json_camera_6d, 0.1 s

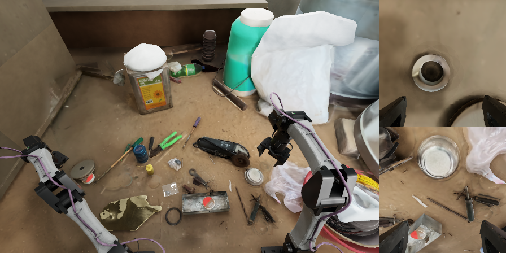R 345 145 810, -7 70 71, 72 53 -45, 65. L -675 210 933, -28 48 83, 45 -70 55, 68. Camera 916, -1 -64 -77
{"right": {"position": [0.345, 0.145, 0.810], "rotation": [0.688, -0.477, 0.548, 0.722, 0.527, -0.448], "gripper": 0.065}, "left": {"position": [-0.675, 0.210, 0.933], "rotation": [-0.848, -0.530, 0.013, 0.447, -0.702, 0.555], "gripper": 0.068}}

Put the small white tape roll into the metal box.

{"right": {"position": [0.345, 0.145, 0.810], "rotation": [0.688, -0.477, 0.547, 0.722, 0.527, -0.448], "gripper": 0.065}, "left": {"position": [-0.675, 0.219, 0.934], "rotation": [-0.856, -0.517, 0.022, 0.436, -0.696, 0.570], "gripper": 0.068}}
